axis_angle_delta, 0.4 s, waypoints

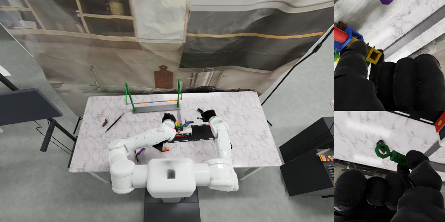R 483 -253 172, 8 48 -87, -98 20 2, 11, tips 9 -152 192, -4 -158 183, -12 -132 120, 20 -127 119, 24 -145 107. L 439 -8 184, 3 -19 -98, 99 15 0, 16, tips -7 144 206, -4 163 190, -15 134 118, 3 130 110, 11 131 104. Camera -185 2 1382, 52 1 -85, -2 -100 -2

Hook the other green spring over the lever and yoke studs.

right position: 1.5 11.6 5.5; rotation: 0.23 -0.16 0.96 12.2; gripper: 0.0; thumb: 0.0 0.0 0.0; index: 0.0 0.0 0.0; ring: 0.0 0.0 0.0
left position: 0.0 0.0 0.0; gripper: 1.0; thumb: 0.0 0.0 0.0; index: 0.0 0.0 0.0; ring: 0.0 0.0 0.0
